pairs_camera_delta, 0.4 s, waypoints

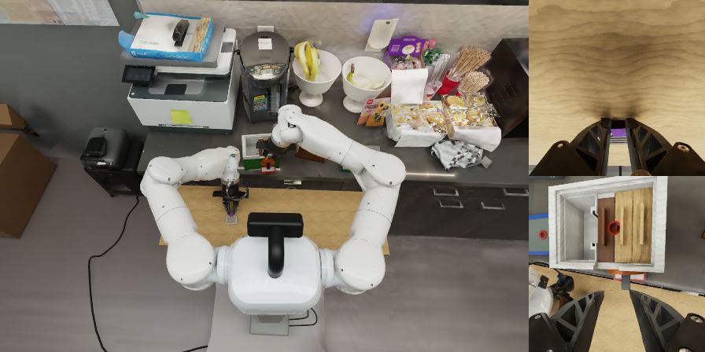R 19 -75 1153, -25 33 91, 97 3 25, 25. L -142 156 1254, -2 86 51, 100 3 -2, 14. Camera 1101, -1 -49 -87

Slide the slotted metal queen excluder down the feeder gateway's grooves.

R: position x=+0 y=+0 z=+0 rotation rx=-0.1 ry=+0.0 rz=+0.0 grip=+1 | L: position x=+1 y=-3 z=-7 rotation rx=-0.1 ry=-0.1 rz=-0.2 grip=-14
